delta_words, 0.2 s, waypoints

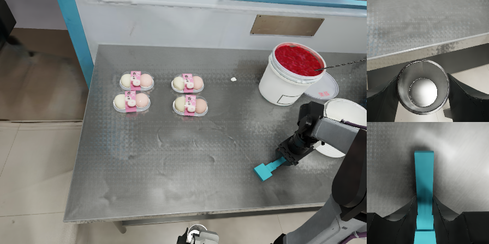R 423 682 331, 24 96 14, 52 -1 -86, 20. L 113 671 91, 19 29 94, 98 -5 -19, 59. Camera 698, 9 82 57, 99 -11 0

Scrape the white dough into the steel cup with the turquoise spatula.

R left 5 up 8 near 1 tipleft 1 close 20 L left 9 down 45 away 10 tipaway 1 ccw 1 tipleft 4 close 19
